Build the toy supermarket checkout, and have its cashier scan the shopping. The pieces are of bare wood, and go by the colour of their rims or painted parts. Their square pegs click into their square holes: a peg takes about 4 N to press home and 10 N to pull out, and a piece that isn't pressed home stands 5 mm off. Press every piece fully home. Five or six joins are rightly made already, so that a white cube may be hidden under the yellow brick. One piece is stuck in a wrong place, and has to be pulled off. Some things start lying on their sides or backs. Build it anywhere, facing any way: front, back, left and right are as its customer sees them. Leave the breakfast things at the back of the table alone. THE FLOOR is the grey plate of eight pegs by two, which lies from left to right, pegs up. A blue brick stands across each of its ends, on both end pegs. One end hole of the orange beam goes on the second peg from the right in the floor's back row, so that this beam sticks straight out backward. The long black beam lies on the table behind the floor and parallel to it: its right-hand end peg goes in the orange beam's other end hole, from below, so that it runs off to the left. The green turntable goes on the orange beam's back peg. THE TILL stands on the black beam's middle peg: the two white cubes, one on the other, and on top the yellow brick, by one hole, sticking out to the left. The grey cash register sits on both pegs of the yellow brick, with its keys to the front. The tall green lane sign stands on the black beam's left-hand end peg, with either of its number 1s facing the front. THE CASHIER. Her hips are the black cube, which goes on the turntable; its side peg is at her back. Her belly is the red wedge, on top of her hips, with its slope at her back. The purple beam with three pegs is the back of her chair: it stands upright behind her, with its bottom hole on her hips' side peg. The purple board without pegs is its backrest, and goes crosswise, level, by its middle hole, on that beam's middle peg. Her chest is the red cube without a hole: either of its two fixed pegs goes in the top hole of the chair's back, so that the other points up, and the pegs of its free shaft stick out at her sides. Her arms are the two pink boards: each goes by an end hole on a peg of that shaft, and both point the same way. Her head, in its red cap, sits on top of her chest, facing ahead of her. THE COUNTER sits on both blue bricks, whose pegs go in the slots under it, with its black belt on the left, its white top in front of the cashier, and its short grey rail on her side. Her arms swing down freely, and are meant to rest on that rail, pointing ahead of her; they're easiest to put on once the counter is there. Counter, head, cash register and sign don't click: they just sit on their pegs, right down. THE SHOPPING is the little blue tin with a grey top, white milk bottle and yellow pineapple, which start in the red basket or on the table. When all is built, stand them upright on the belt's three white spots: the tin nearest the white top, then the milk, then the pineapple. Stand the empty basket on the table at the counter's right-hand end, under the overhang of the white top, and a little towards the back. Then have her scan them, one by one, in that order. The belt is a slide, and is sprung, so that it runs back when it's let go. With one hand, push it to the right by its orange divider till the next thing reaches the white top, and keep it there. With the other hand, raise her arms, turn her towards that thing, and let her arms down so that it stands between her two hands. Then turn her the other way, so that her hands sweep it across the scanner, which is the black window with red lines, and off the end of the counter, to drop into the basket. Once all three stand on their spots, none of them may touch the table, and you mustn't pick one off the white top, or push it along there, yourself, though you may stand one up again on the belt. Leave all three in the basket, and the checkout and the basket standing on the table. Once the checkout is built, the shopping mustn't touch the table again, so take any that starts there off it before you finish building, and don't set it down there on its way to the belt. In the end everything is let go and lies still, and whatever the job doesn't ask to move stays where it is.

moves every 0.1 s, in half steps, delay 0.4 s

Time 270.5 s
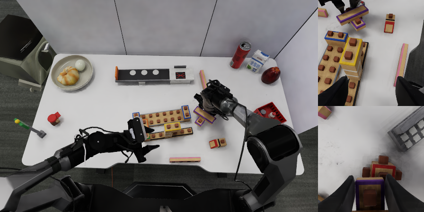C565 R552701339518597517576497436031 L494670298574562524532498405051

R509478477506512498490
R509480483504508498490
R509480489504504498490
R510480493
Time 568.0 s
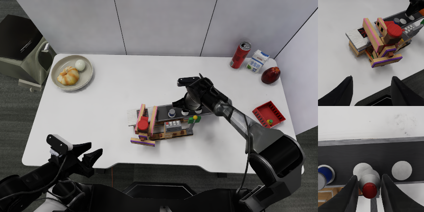C565 R527683333498598517599500512023 L449650286551562559585473455040

R488500495
R488498495
R488500495
R490500497
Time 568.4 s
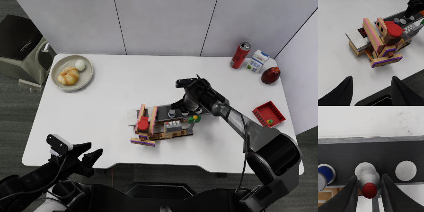C565 R526685332498599516599500513023 L449650286551562559585473455040

R494498498
R496498498
hold
hold
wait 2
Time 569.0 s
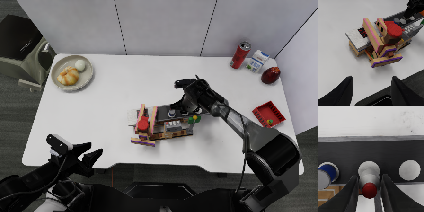C565 R525685332498599516599500514023 L449650286551562559585473455040

R500506502
R500514502
R498516502
R500520500
R502522500
R502520498
R502518498
R502516498
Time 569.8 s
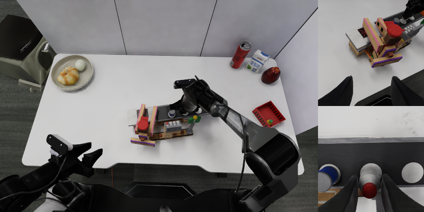C565 R524686332497599517599501514023 L449650286551562559585473455040

R502512498
R502510498
R504506498
R504506498
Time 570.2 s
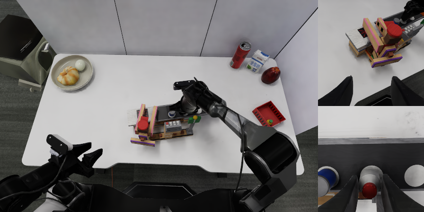C565 R524688332497599516599501515023 L449650286551562559585473455040

R504506498
R504506498
R504504498
hold
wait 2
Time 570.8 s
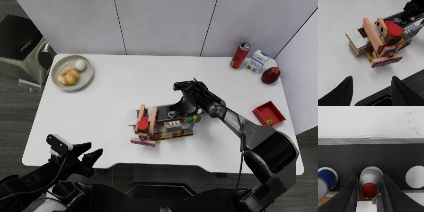C565 R524689332497599516599501515023 L449650286551562559585473455040

hold
R500500500500502502516
R500500500500500502516
R500500500500500500513
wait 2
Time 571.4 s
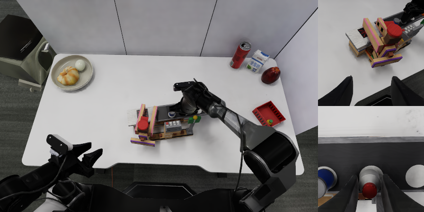C565 R524690332497599516599501515024 L449650286551562559585473455040

hold
hold
R500484498
R500470496
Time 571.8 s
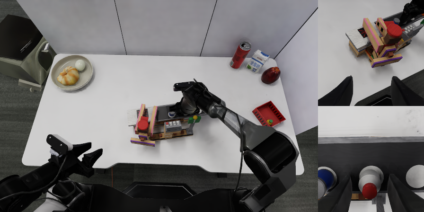C565 R524690332497599516599501515037 L449650286551562559585473455040

R502446492
R503424488
R525432509504498502500
R546448527506494502500
R563462542506490502500
R548474535504492502500
R552478531504492500500
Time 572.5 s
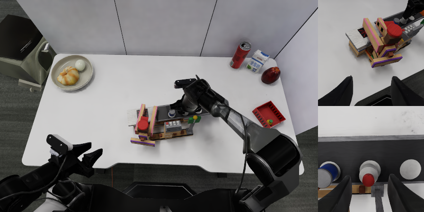C565 R525683331497599516599501514037 L449650286551562559585473455040

R562482528504492500500
R574482532504490498500
R584484531502490498494
R586488527502488498494
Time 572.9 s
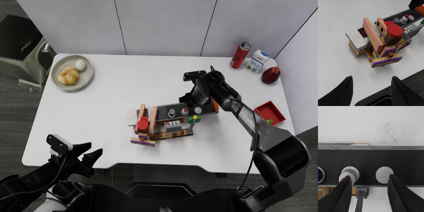C565 R533678337496598518598501517037 L449650286551562559585473455040

R584488523502488498500
R583492517502488498500
R585494513502488498500
R585496509502488498500
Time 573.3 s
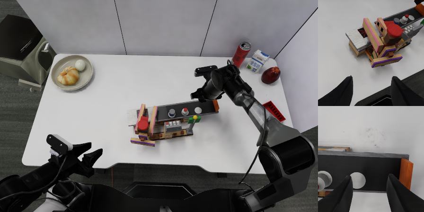C565 R545678342496598518598500521034 L449650286551562559585473455040

R586500503500488496500
R588504499500488496500
R586506497500488498500
R586510493500488498494
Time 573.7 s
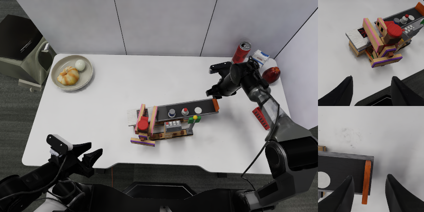C565 R557678345495598518597500526032 L449650286551562559585473455040

R583512489500488498494
R583514487500488498500
R583514483500488500500
R583516481500488500500
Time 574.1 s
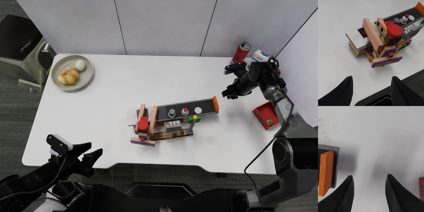C565 R574679345496599517595499532031 L449650286551562559585473455040

R581518479500488500500
R579522475500488500500
R576526471500490500500
R574530467500490500500
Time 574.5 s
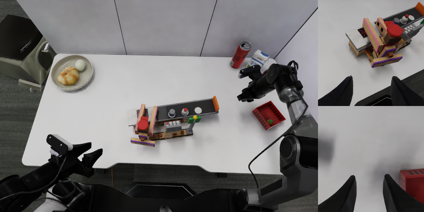C565 R586681343495599515593499537027 L449650286551562559585473455040

R572534464500490500500
R570534462500490500500
R564534462500490500500
R544526473500492500500
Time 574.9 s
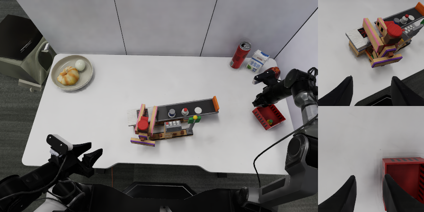C565 R600684339494599515591499542027 L449650286551562559585473455040

R535524476500494500500
R529524478
R527524478498496502500
R523522481
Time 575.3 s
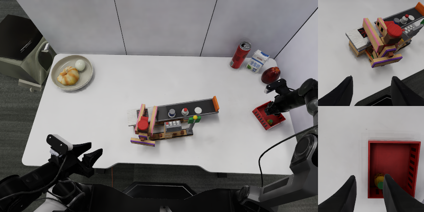C565 R611689332493599515589499546027 L449650286551562559585473455040

R519518483
R515516485
R513514487
R513514489
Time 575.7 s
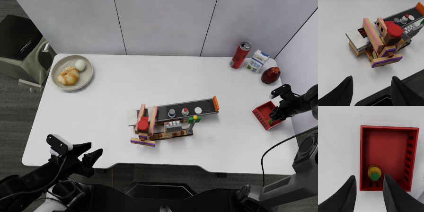C565 R617692328493599514587499548027 L449650286551562559585473455040

R513514489500498502500
R511514489
R507512492
R504508494
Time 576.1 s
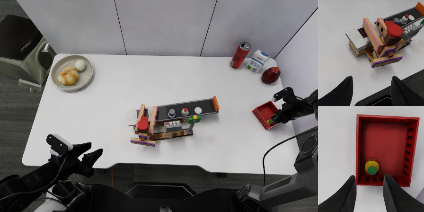C565 R620694326492599514587500549027 L449650286551562559585473455040

R502506496
R500506498
R500506498
R500506498
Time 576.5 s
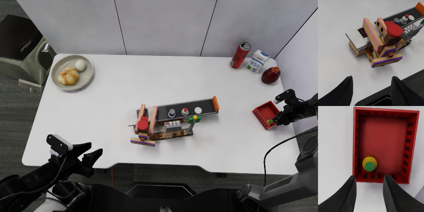C565 R621695325492599514587500550027 L449650286551562559585473455040

R500504498
hold
hold
hold
R498518504500508500500
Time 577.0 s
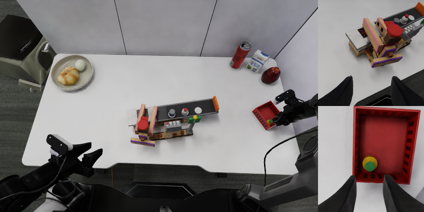C565 R621696325492599514587500550027 L449650286551562559585473455040

R496532508500514500500
R495534510500516502500
R495530510500512502500
R493524510
R493520508
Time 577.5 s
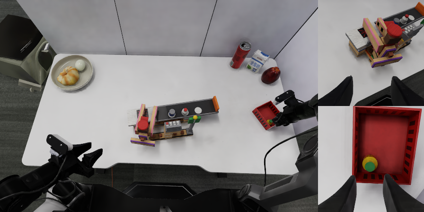C565 R622697325492599514587500548027 L449650286551562559585473455040

R493518508
R493516508
R493516508
R492514506
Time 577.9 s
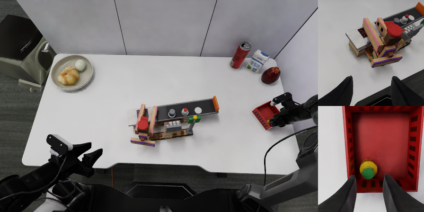C565 R622703325492599515590501543027 L449650286551562559585473455040

R492512506
R494506506
R494502506
R494500504
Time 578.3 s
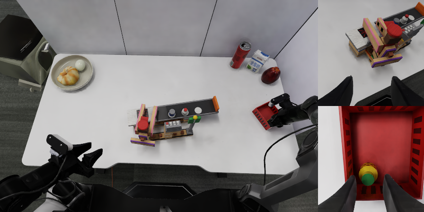C565 R621705326492599515591501542027 L449650286551562559585473455040

R494500504
R494500504500498498473
R494500504500498500473
R496500502500500500487
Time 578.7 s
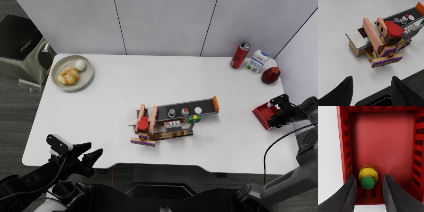C565 R621707326492599515591501542027 L449650286551562559585473455040

R500500500500500500487
R500500500500500500487
hold
hold
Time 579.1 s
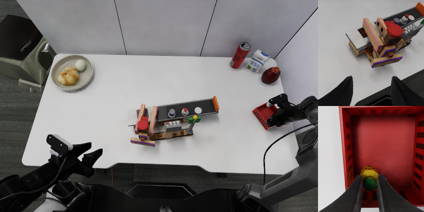C565 R621707327492599515590501543013 L449650286551562559585473455040

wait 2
R500476500
R500454498
R495432518504502498490
R490418539508502494490
R474406560512504493490
R460398569512506493490
R440396570512508493490
R426396569512510495490
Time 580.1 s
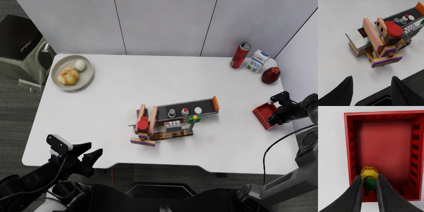C565 R620702328492598516591501542013 L449650286551562559585473455040

R427412553512512497490
R432428540510512499490
R438438532508510500490
R459452523506508498490
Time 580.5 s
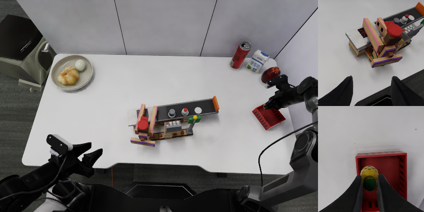C565 R611688340495597522592495539013 L449650286551562559585473455040

R455454519506508500490
R445454519506508500490
R431450522508510502490
R449456515506508500490
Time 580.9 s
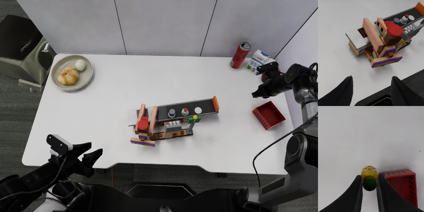C565 R599678347496596526594495534013 L449650286551562559585473455040

R449460511506508502490
R440462508506510502490
R428462508506512502490
R446466507506508502490
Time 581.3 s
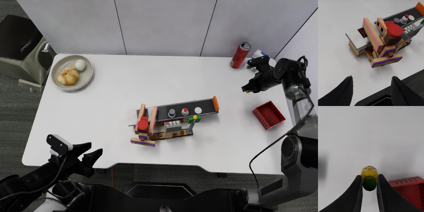C565 R588674351496596528595496529013 L449650286551562559585473455040

R446470501504508502490
R440474498504510504490
R426474495502512504490
R446476495504510502490
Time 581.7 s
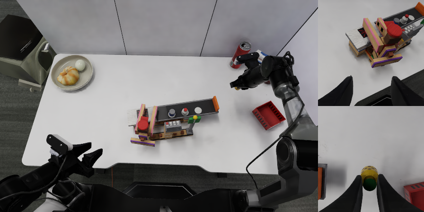C565 R577671352495595529597497525013 L449650286551562559585473455040

R447482489502510502490
R441488486500510502490
R431494478498512504490
R449496481498508502490
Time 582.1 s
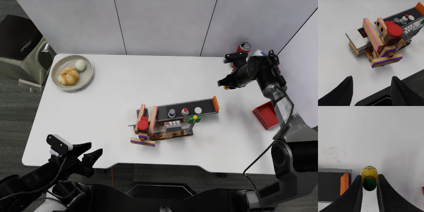C565 R565670352494595529598500520013 L449650286551562559585473455040

R454508473496508500490
R454518465494508498490
R450524461492510498490
R460516470494508498490
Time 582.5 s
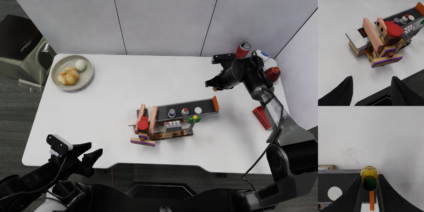C565 R553669350493596529599503515013 L449650286551562559585473455040

R472514474496508498490
R484518475496506496490
R488520475496504496490
R491516481498504496490
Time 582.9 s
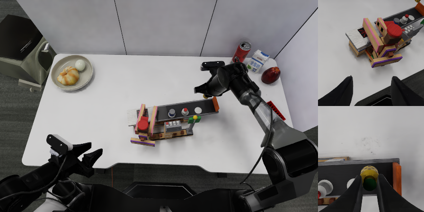C565 R544674344494597523599504510013 L449650286551562559585473455040

R493510486500502496490
R495506490500502496490
R498504492
R498504494
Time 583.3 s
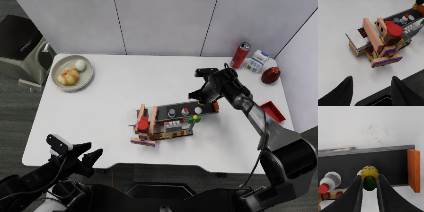C565 R540678338496598519600503507013 L449650286551562559585473455040

R498506494500500498490
R498504494500502498490
hold
hold
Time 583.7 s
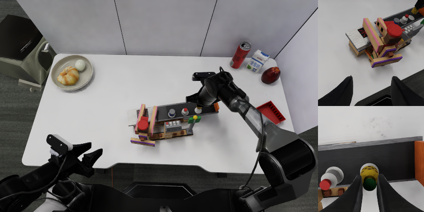C565 R539680336497599517600502506013 L449650286551562559585473455040

R504498502
R504498502
R504496502
R502496502
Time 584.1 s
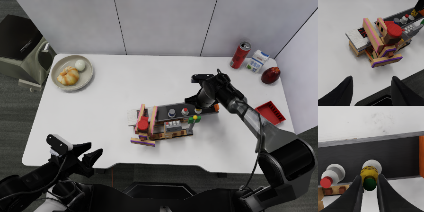C565 R538681334497599516600502505013 L449650286551562559585473455040

R500496502
hold
hold
hold
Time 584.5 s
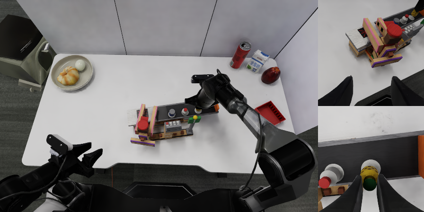C565 R538681334498599516600501505013 L449650286551562559585473455040

hold
R500506502
R500512502502500498490
R500514500
R502518500
R502520498
R502520498500500498490
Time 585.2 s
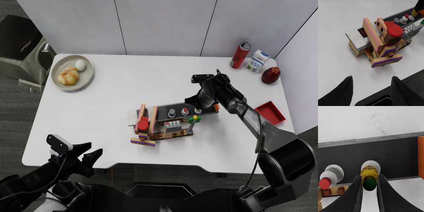C565 R538681335498599517600501505013 L449650286551562559585473455040

R502520498
R500518500
R500516500
R500512498
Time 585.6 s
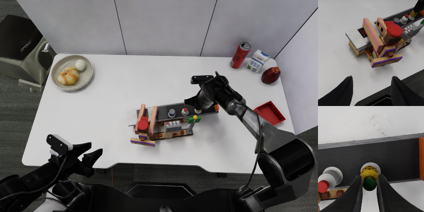C565 R538683335499598518600501505013 L449650286551562559585473455040

R502512498
R502512496
R502512498
R502510498
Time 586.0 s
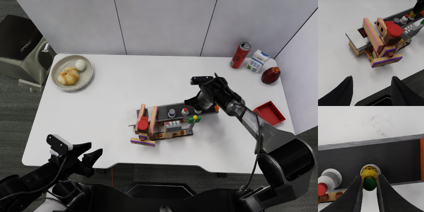C565 R538684335499598519600500505013 L449650286551562559585473455040

R502506498
hold
hold
hold
R500500500502500500515
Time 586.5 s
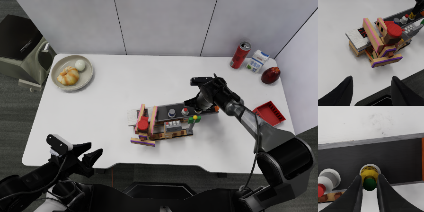C565 R538685335499598518600500505013 L449650286551562559585473455040

R500500500500500500515
R500500500500500500512
hold
hold
hold
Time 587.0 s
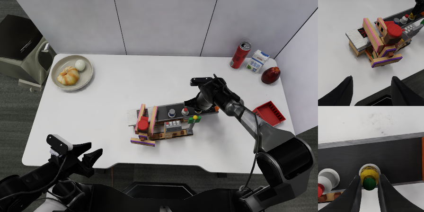C565 R538686334499598518600500505016 L449650286551562559585473455040

hold
R500484498
R500470496
R499446490
R499426484
R524438503502496502500
R549458521502490506500
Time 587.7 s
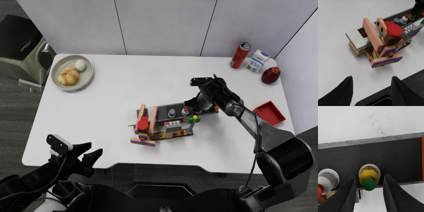C565 R538686335500598518600500505028 L449650286551562559585473455040

R566478534502484506500
R574492534502482508500
R576502529502482508500
R572508526504482508500
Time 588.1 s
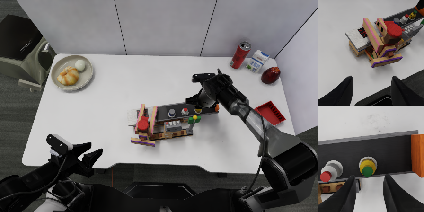C565 R540677334500598518600499506028 L449650286551562559585473455040

R573518518504484506500
R575524511502484506500
R573524510502484506500
R574526505504484506500
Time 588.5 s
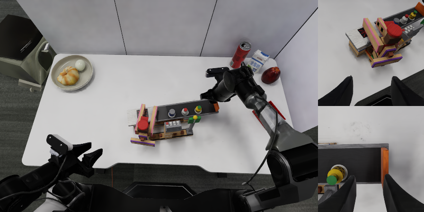C565 R553677339495598518599502515028 L449650286551562559585473455040

R576532501504486506500
R574534499504488506500
R574534496504488506496
R574534492504488504500
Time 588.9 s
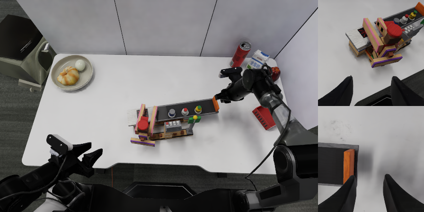C565 R565680341492598519597504523028 L449650286551562559585473455040

R571532488506490504500
R573534484506490504500
R573534482508492504500
R571532480508492502500
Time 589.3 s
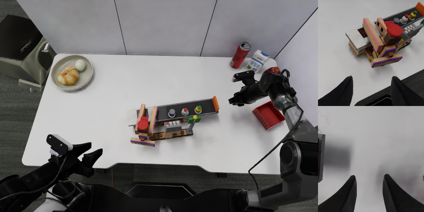C565 R579686341488597520595506531026 L449650286551562559585473455040

R571532476508492502500
R570532472508492502500
R564530472508494500500
R545522481506496500500
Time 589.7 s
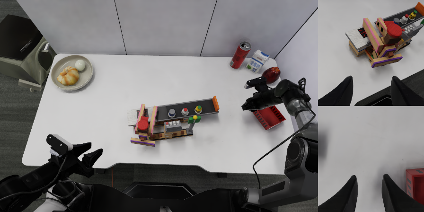C565 R592691337486596522593506536025 L449650286551562559585473455040

R535516484506498500500
R531514484
R531514482506500502500
R527512484
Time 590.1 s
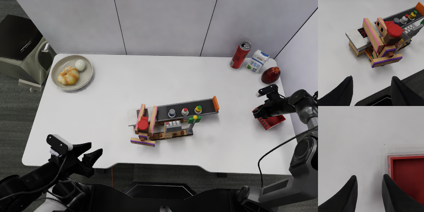C565 R603696333485596525591504540025 L449650286551562559585473455040

R523510489504500500500
R517510491
R515508491
R515508491504500502500
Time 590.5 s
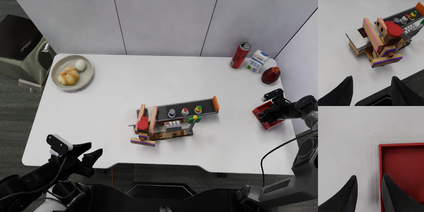C565 R609698330485595527591502542025 L449650286551562559585473455040

R515508491
R513508491
R508506494
R504504496
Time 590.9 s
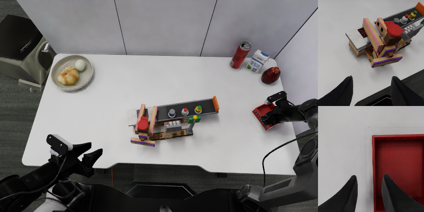C565 R612699329486595528590501543025 L449650286551562559585473455040

R502504498
hold
hold
hold
